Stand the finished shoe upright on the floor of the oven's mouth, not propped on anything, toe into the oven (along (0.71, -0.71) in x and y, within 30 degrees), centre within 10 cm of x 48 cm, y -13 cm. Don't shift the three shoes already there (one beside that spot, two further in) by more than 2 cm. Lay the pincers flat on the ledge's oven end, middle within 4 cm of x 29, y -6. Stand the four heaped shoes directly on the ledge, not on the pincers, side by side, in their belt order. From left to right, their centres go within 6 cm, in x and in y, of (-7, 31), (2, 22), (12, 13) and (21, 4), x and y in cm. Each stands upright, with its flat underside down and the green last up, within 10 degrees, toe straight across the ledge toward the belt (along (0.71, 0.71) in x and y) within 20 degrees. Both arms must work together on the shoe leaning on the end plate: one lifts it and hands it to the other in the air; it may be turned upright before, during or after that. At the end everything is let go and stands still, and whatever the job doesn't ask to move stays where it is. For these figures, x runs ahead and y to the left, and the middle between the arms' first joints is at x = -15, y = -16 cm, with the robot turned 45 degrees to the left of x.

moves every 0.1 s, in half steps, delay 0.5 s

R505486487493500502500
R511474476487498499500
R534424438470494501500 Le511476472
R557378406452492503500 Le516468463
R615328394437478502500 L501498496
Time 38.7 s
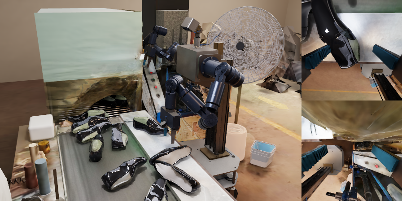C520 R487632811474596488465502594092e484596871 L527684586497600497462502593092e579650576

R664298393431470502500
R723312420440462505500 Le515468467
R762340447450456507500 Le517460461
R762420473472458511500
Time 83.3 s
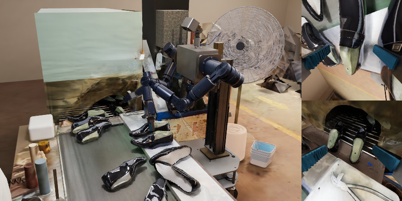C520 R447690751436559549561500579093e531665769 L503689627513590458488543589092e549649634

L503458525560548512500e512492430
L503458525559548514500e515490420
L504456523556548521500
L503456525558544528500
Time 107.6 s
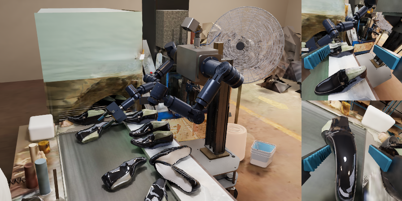C520 R413704678422550461443470576078e509655768 L505647652500530595600493502093e565652593

R497508497
R499504497500498500460
R499500497502498501460
R499502502500502500460e500494496
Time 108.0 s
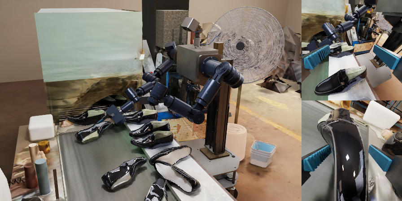C520 R412711678422550461443470576078e508651765 L505647652500530595600493502093e565652593

R500498500500502500460
R500498500500500500460
R498498499498500499460
hold
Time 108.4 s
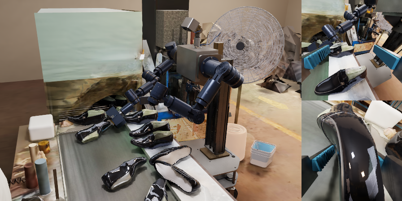C520 R412713677423550461442469575061e507648762 L505647652500530595600493502093e565652593

hold
hold
hold
R504488500499500497490
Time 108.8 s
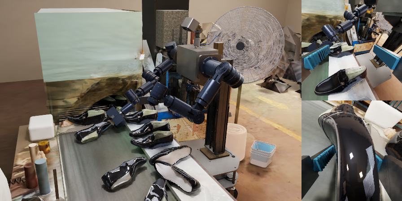C520 R412713677423550461442469575060e507648762 L505647652500530595600493502093e565652593

R508476501498500495490
R516458504492502486490
R520438503488504481490
R524430505483508477490
R526432504484508475490
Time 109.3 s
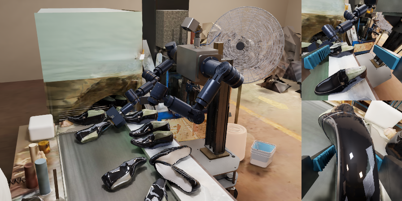C520 R412712677423550461442469575060e508649763 L505647652500530595600493502093e565652593

R529436502472518466490
R531446503462530460490
R535454503459534457490
R538454502456538451490
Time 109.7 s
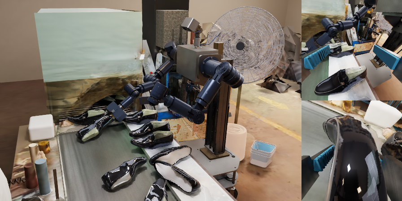C520 R416702678428556459440480578059e510655768 L505647652500530595600493502093e565652593

R537454503456540451490
R535452503456540453490
R534452506458542452490
R531452509463544452490
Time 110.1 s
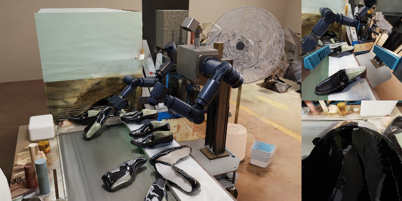C520 R421690680436564458455513588059e511655767 L505647652500530595600493502093e565652593

R535448509468538456490
R540442507472532462490e493482491
R557438502483512472490e486486497
R565434503493494480490
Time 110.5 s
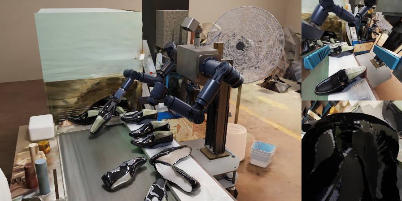C520 R428680681447571453496552585058e514652763 L505647652500530595600493502093e565652593

R579434500495484485490
R588440499495478492490
R601448500495470496490e499506504
R609458501496466499490e496514509
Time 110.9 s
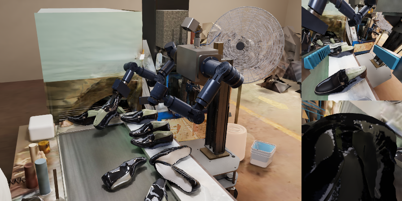C520 R436669684458576450536565567058e515647759 L505647652500530595600493502093e565652593

R614464505498464499490
R616464505497462501490
R616464503496462500490
R616464503496462500490e499502502
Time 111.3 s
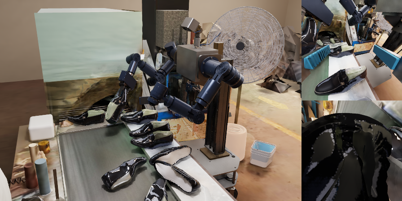C520 R453656684472577442534564569058e515645757 L505647652500530595600493502093e565652593

R612466504497464501490e490500503
R607468506497464501490
R578476504497474501490
R553482501497482501490
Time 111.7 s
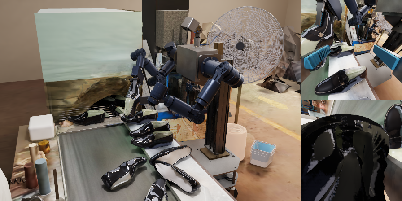C520 R476648686488575435516566574058e516647758 L505647652500530595600493502093e565652593

R526492499499492502490e485500505
R511498500e482502508
hold
hold
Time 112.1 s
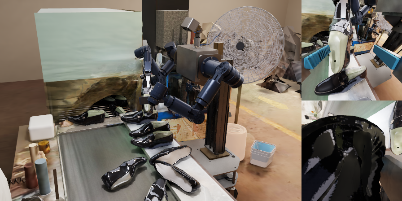C520 R498642687505574433497567574058e517647757 L505647652500530595600493502093e565652593

hold
hold
hold
hold
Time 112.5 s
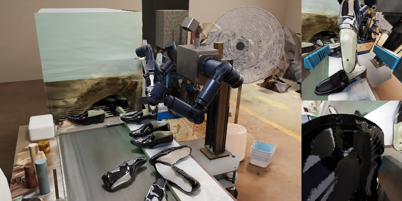C520 R502640687508574433493568573058e516646757 L505647652500530595600493502093e564652593

hold
L497498514498502499500
L491496529496506500500
L487494546493512502500
L482492559490516503500
L488496555493510502500
L496502545496506500500
L501510537
L502512535
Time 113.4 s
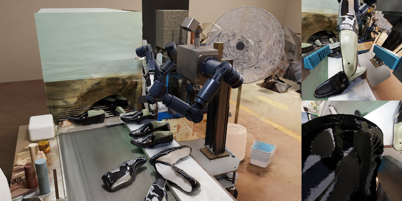C520 R503640687508574433493568573058e516646758 L504647656504533594600493499093e562650595

L502514533
L504514534
L503512525
L502508518
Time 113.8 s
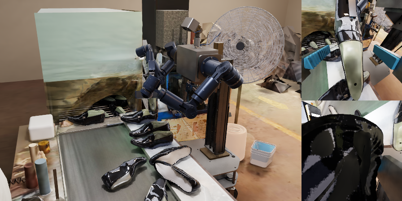C520 R503640687508574433493568573058e516646758 L502647666510537592599494492093e556647600

L501504509500500500460
L500500504500500500460
L499500502500500500460
L500500500500500500460
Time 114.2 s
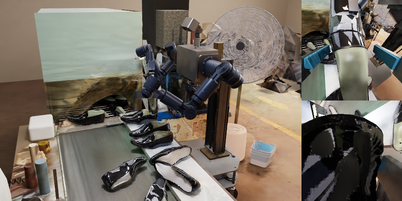C520 R503640687508574433493568573058e516646757 L503649673510537592599494492093e556650604

L502500501500500500460
L502500501500500500460
hold
hold
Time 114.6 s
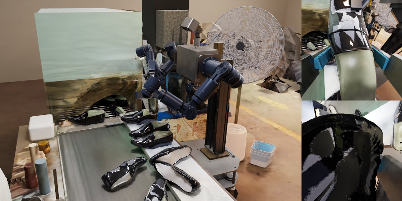C520 R503640687508574433492568573058e516646757 L502650674509537592600494492072e556651605

hold
hold
R500500500500500500529
R498500499500500500529
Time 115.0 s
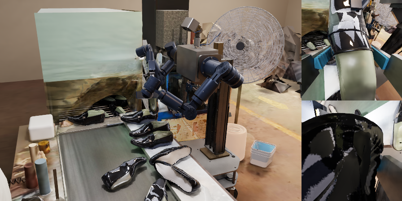C520 R503640687508574433492568573058e516646757 L502650675509537592600493493072e556651605

R500500500500500500520
hold
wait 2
R478500502500512500500
R456500505500526500500
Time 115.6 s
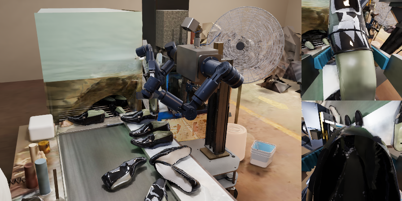C520 R503640687507573432492568573086e516646757 L503651675510538592599493492072e557651605

R425498506500542500500
R403496508497554501500e470504517
R390476508487558506500e471508519 L497506501494492500490
R382458507480560514500 L496514500486486497490
R378446507475564516500 L493530502473472492490
R376440506472564517500 L490540503461460490490
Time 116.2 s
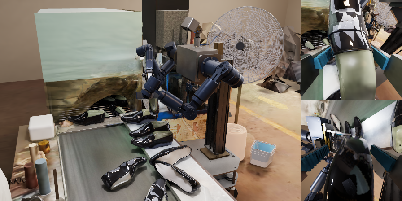C520 R496639687499573432503568573086e515647758 L503651675510538592599493492072e557652605

R404452506478550513500 L490544503455456489490
R430466505485536511500 L489546502454454487490
R463482501493518506500 L487542501463450486490
R492496499 L484536503471446485490
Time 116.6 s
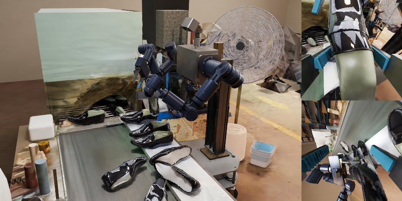C520 R472633688464564432529577557086e512648761 L502653675503545589599490502072e558653605

L484530509480442484490
Re489500507 L482526508486438486490
Re487500506 L482524508489438485490
L482524508489438485490
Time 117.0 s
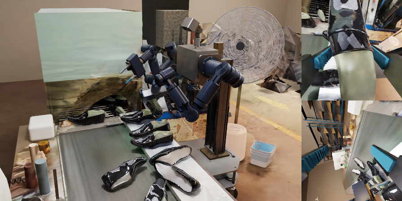C520 R453624690437550441537586534086e512649761 L500663675482571568591485539072e559655606

L482524508489436485490
L482524508489436483490
L484528509490440486490e490496582
L484536509492440486490e498498578
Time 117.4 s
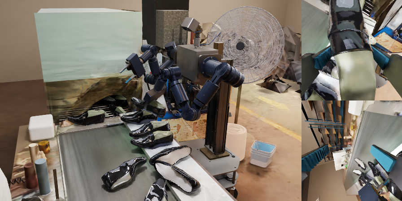C520 R453623689437550441537587533086e511648761 L497669677467583545561483577072e557657614

L489550507497446490490
L490558505498454495490
L492568503500470496490
L497576503499484497490
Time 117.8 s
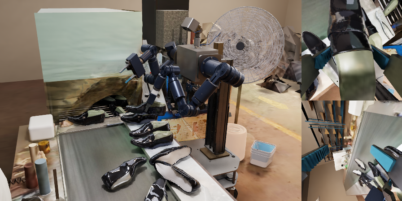C520 R453623690436550441537587533086e511648761 L493675678462590520516485598071e553656628

L500572500500494500490
L501564498
L501542498e526522510
L501522498e520516520
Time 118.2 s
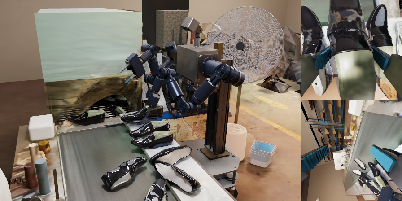C520 R453623690437550441537587533086e511648761 L491686680464593504478487597071e555658639

L500508500
hold
hold
hold
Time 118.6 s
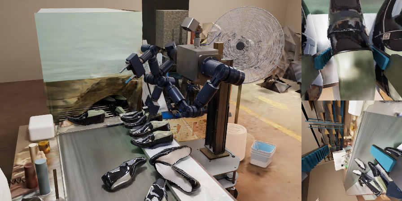C520 R453623690437550441537587533086e511648761 L491700680464593503473487596071e561663638

L498502499
L498504499
L500500500
L500500500
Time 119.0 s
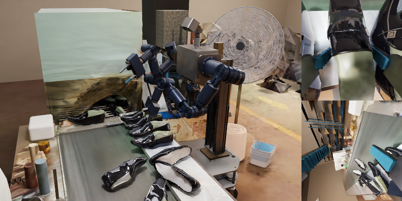C520 R453623690437550441537587533086e511648761 L491702680464593503473487595071e563665640

hold
hold
L500500500500500500522
L500500500500500500522
L500500500500500500515
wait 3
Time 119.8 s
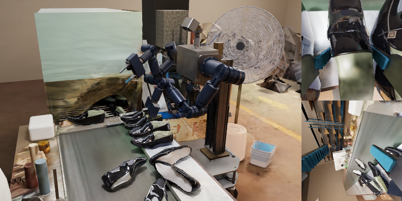C520 R453623690437550441537587533086e511648761 L491702680464593503473487595074e563665640

L498490499
L497482497
L494460493
L491442490
L493426480
L495418473
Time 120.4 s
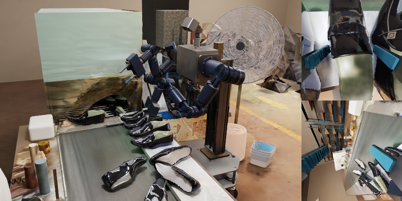C520 R453623690437550441537587533086e511648761 L490701680464593503473487595093e563665640

L505418459
L514416445
L518426441
L520436441
